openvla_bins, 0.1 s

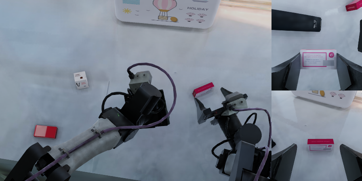R 231 16 1049, -38 -85 36, 93 -35 13, 87. L 61 76 1020, 38 -19 90, 91 -11 -41, 66. Camera 1033, 0 -41 -91

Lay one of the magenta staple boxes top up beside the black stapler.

128 128 128 128 128 128 255 130 131 131 137 119 133 72
